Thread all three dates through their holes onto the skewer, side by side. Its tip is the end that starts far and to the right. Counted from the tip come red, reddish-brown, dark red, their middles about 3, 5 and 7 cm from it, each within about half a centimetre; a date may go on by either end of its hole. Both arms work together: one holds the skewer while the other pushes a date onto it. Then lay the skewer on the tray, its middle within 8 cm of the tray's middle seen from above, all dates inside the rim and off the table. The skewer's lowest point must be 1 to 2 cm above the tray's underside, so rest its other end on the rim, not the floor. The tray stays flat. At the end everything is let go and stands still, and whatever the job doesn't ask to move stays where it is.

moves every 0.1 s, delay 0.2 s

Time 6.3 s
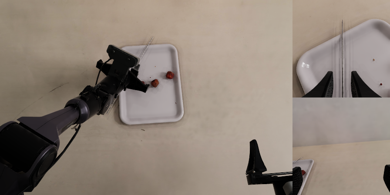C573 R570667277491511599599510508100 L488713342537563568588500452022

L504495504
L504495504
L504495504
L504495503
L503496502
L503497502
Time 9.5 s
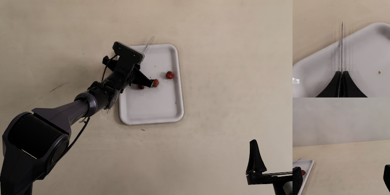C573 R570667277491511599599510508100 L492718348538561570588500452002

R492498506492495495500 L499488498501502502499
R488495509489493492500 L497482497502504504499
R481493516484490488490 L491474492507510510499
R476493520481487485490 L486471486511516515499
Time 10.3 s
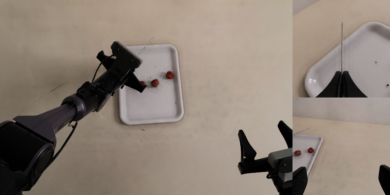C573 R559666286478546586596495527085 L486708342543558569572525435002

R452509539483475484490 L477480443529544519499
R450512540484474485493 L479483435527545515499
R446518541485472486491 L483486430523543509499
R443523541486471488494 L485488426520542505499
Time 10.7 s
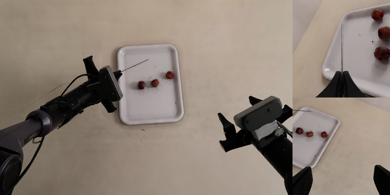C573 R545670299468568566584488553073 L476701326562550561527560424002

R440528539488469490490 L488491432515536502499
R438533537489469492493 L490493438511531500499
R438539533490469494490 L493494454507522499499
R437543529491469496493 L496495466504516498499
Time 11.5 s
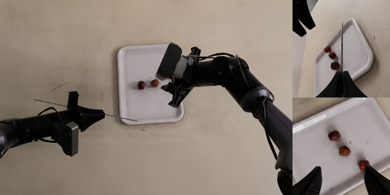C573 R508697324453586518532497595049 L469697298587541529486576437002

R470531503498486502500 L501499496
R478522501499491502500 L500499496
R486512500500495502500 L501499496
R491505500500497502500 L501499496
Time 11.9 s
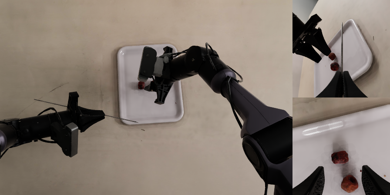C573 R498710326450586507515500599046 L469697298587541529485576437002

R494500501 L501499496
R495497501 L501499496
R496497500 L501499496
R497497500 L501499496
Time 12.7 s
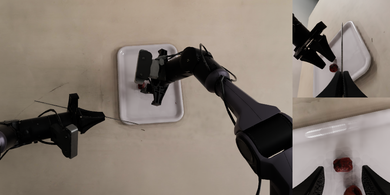C573 R496712326449586506513501599046 L469697297587540528486576437002

R497497500
R497497500
R497497500
R497497500
R497497500
R498497500
R498498500
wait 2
R499501500
R498503500
R496506500
R494509500
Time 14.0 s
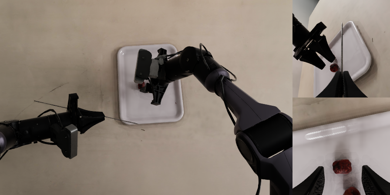C573 R495712326448585506512501599046 L469697297587540528486576437002

R492511501501500500495
R492512502502500500495
R493511503502500501495
R494510504
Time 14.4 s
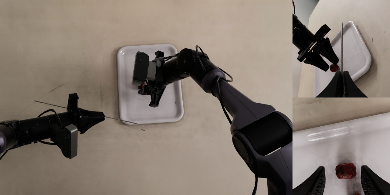C573 R493716325448586505511501599041 L469697297587540528486576437002

R496507503
R498505503
R499502503
R499501503
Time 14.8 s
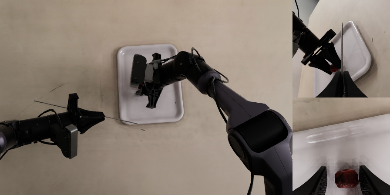C573 R492719325448585505511501599039 L469697297587540528486576437002

R500500502
R500500502
R500500502
R500500502
R500500502
R500500502
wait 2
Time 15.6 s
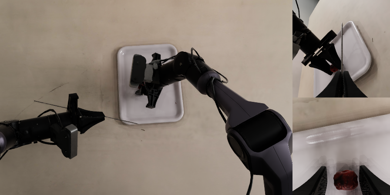C573 R492719326448585506511501599039 L469697297587540528486576437002

R500500501500501500495
R500500501500501500495
R500500501500500500495
R500500500500500500495
R500500500500500500495
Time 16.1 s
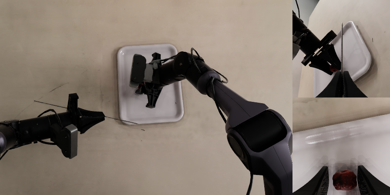C573 R492719326448585506511500599034 L469697297587540528486576437002

R500500500500500499495
R500500500500500499495
R500500500500501500495
R501500500500501500495
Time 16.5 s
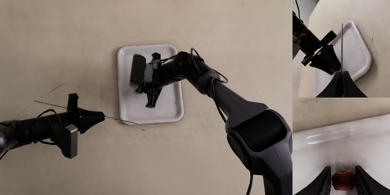C573 R491719326448585506511500599027 L469697297587540528486576437002

R502501500500500499495
R502501500499501499495
R502501500499501500495
R501501500499500500495
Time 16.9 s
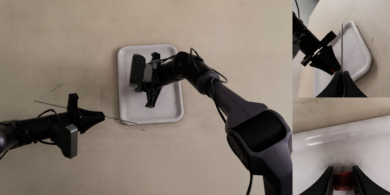C573 R491719326448585506511500599021 L469697297587540528486576437002

R501501499499500499495
R501501499499500499495
R502498498499500500508
R503496498
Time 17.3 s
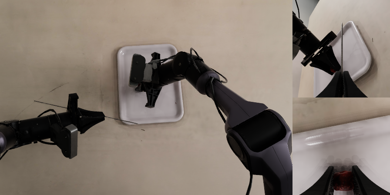C573 R491719326447585506511500599021 L469697297587540528486576437002

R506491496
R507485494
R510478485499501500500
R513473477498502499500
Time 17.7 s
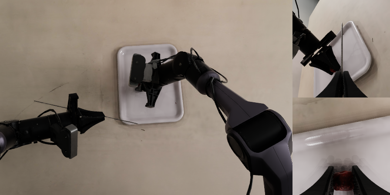C573 R491717326447585507511499599021 L469697297587540528486576437002

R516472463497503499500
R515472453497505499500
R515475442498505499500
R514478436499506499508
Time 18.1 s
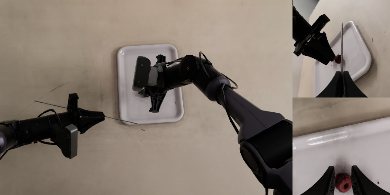C573 R496708316448585506514501599019 L469697297587540528486576437002

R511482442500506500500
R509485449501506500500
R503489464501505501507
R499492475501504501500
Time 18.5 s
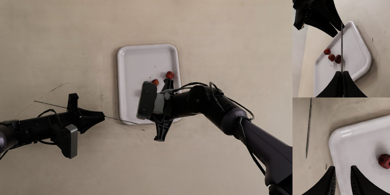C573 R499701296449586509518501598018 L469697297587540528486576437002

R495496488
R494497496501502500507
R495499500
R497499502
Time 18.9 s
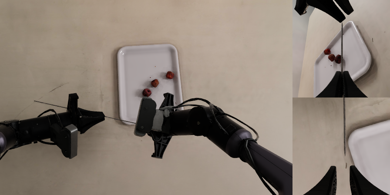C573 R497699289448585510521501598015 L469697297587540528486576437002

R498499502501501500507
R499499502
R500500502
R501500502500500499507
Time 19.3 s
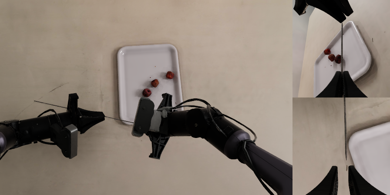C573 R496699290448585511521500598012 L469697297587540528486576437002

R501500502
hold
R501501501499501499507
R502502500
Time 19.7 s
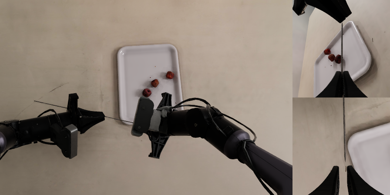C573 R495698290448585512521499598009 L469697297587540528486576437002

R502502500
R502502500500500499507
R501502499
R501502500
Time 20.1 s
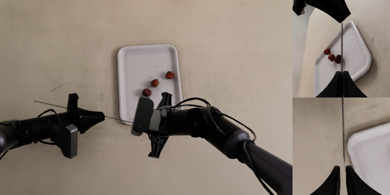C573 R495698290448585512522499598006 L469697297587540528486576437002

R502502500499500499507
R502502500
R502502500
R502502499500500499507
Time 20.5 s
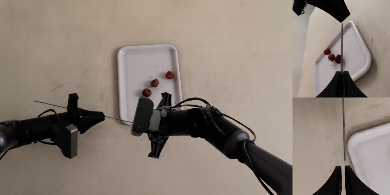C573 R495698290448585512522500598003 L469697297587540528486576437002

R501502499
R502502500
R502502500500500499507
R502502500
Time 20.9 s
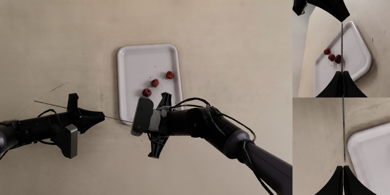C573 R495698290448585512522500598000 L469697297587540528486576437002

R504500505501497498540 L501495498501499500499
R505498509503494496540 L501491497502499500499
R508497519506485491532 L503482491504498499499
R512498528509477486513 L505476486505496499499
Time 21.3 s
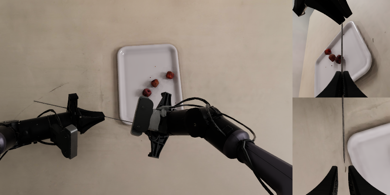C573 R495698291448585512520498598032 L469696297587539530486577438002

R517504539511468478500 L508477477503495499499
R521508546512463472500 L511481470501495499499
R516515548512462470500 L510493469497495500499
R511520546511464469500 L508502471495496500499
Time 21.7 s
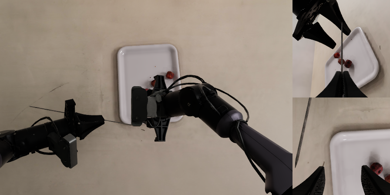C573 R497697304461592509488485598044 L471687290586536535490581442002

R505525536509471473500 L505510480493497501499
R501526528507477478500 L503513486493498502499
R500524516504485484500 L501510493495498502499
R501521510502490489500 L499507497497498502499
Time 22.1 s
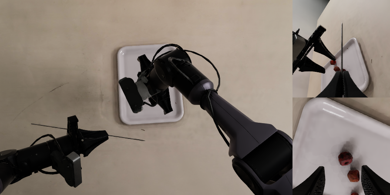C573 R498704318485598510450484585044 L473688282586537536492578438002

R504515504501495494500 L499504500
R504510502500498496500 L499504501
R504505501 L499504501
R504503500 L499504500
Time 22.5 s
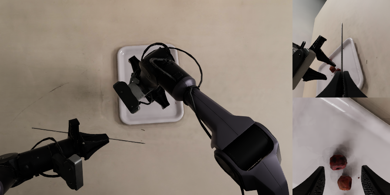C573 R497710320491599510442486580044 L473688281585538536492577437002

R505501500 L499504500
R504500501 L500504500
R504500501 L499504501
R503500501 L499504501
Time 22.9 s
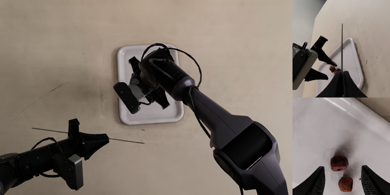C573 R498711320492599510442487580044 L473688281585538536492577437002

R503501500 L499504500
R503501500 L499504501
R503501500 L499504501
R503501500 L499504500
R503501500 L499504500
R503501500 L499504500
R502500500 L499504501
R502500500 L499504501
R502500500 L499503501
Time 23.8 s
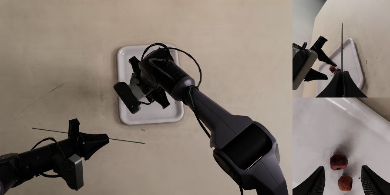C573 R498711320492599510442487580044 L473689281585538536492577437002

R502501500 L500503500
R502501499 L500503500
L500502500
L500503500
R502500500 L500503500
L499502500
L499502500
L499503500
R501502500 L499503500
R500504500 L499503500
R500509500 L499503500
R501514500 L499503500
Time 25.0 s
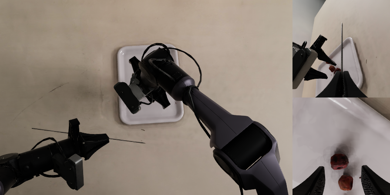C573 R498711320493599510441487580044 L473689281585538536492577436002

R501518500500500500495 L499503500
R500520501500500500495 L499503500
R499518502500500500495 L500502500
R498515502 L500502500
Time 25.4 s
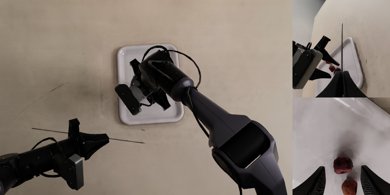C573 R499715320494599509441489580040 L473689281585539536492577436002

R498511502
R499508502
R499505501
R499503501
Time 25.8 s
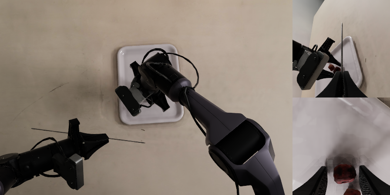C573 R498719320494599509441490580039 L473689281584539537492577436002

R499503501
R499502501
R499502501
R499502501
R499502501
R499502501
R499502500
hold
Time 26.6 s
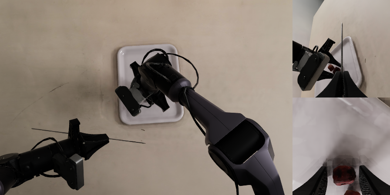C573 R498719320494599509441489580039 L473689281584539536492576436002

hold
hold
hold
R500500500500500500495
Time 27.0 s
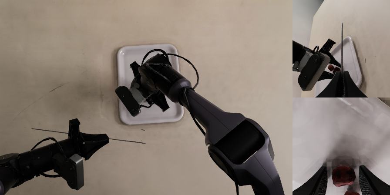C573 R498720320494599509441489580039 L473689281584539536492576436002

R500500500500500500495
R500500500500500500492
R500500500500500500492
R500500500500500500492
R500500500500500500492
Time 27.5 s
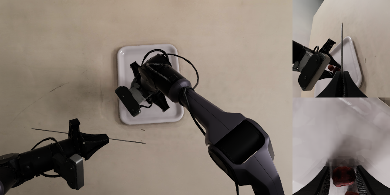C573 R498720320494599509441489580028 L473689281584539536492576436002

R500500500500500500492
R500500500500500500492
R500500500500500500492
R500500500500500500495
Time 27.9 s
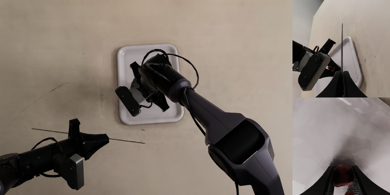C573 R498720320494599509441489580021 L473689281584539536492576436002

R500500500500500500495
R500500500500500500506
hold
hold
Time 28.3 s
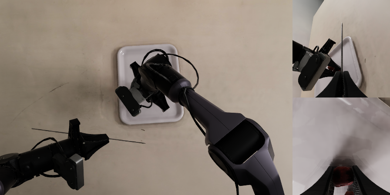C573 R498720320494599509441489580021 L473689281584539536492576436002

hold
R500497500
R501495500
R501489497499501501500
R502482495498501502500
R505474484493505506500
R508468474489509509500
R512466458481515516500
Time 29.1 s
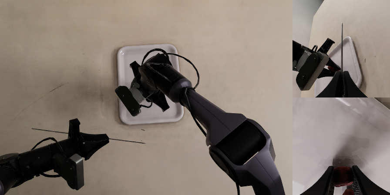C573 R498717319492599509443488581021 L473689281584539536492576436002

R514466447476520520500
R514465437471527525500
R512464433469531528500
R509462436470534529500
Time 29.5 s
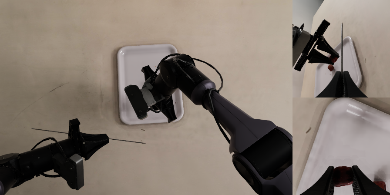C573 R503707304473596490463499593021 L473689281584539536492576436002

R506462441473536529500
R502466454478534525500
R499470463482531522500
R495477476487523517500
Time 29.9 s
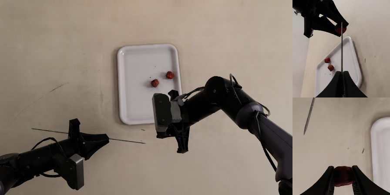C573 R507696282440578480499525597021 L473689281584539536492576436002

R492482484491518513500
R490487494496511508500
R488490499498506505500
R489493501500502503500
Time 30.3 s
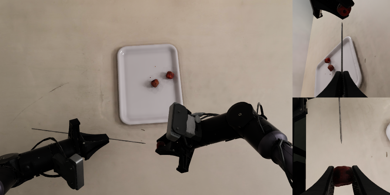C573 R505691275426566486517537591021 L473689281584539536492576436002

R491494500
R494494501
R495494502
R496494502
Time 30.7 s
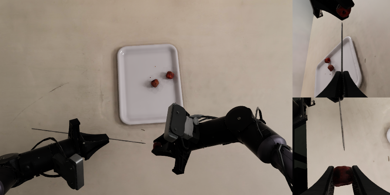C573 R503691275426566487517537591021 L473689281584539536492576436002

R496494502
R496494502
R496494502
R496494503
R497495502
R498497501
R499498500
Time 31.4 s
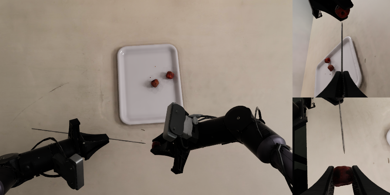C573 R502690275425565488518537591021 L473689281584539536492576436002

R499498500
R499498500
R499498500
R499498500
R499498500
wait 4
R499500499
R498501500
R495502501
R493503501
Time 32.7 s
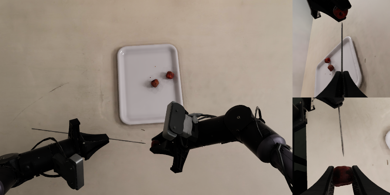C573 R502689276424564488518537591021 L473689281584540536492576436002

R493503501
R494503502
R497503502
R499503503
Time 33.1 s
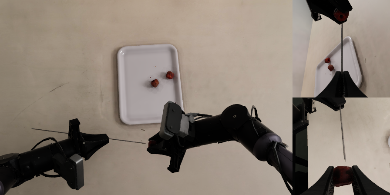C573 R500690276424564487517538591021 L473689281584540536492576436002

R500502503
R500502503
R500502502
R501503502
R501503502
R501503502
R501503502
R501503502
R501502502
R501502501
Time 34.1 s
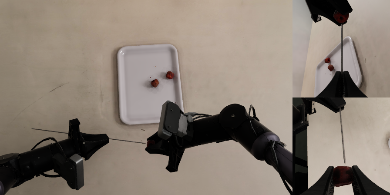C573 R499690276424564487517538591021 L473689281584540536492576436002

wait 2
R499501500
R498500500
R495501500
R492500501
